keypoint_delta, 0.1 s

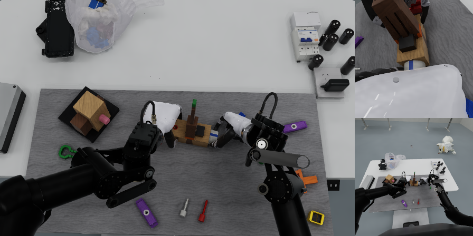R 96 926 300, -78 62 -4, 24 36 90, 38, tips -57 110 186, -62 171 204, -63 120 151, -83 124 141, -103 129 132. L 3 908 320, 49 87 -6, 15 -1 99, 50, tips 36 105 188, 38 189 198, 43 127 147, 64 131 139, 85 135 132. Camera 977, 0 93 36, 100 0 0

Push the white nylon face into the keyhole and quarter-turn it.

R500500500497496490503504510t500500500i500500500m500500500 L500500500500500507499500494t500500500i500500500m500500500
